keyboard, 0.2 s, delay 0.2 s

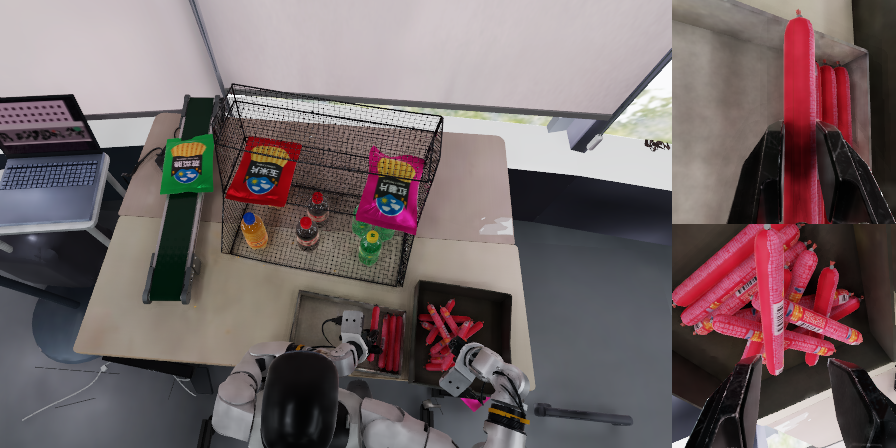R 299 989 163, 1 92 38, -79 -23 57, 35. L 105 1064 213, 50 68 54, 85 -50 -15, 15. Camera 1113, 1 90 44, 100 -1 0

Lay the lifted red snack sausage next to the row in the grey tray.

L> d2 f6 s1 x7
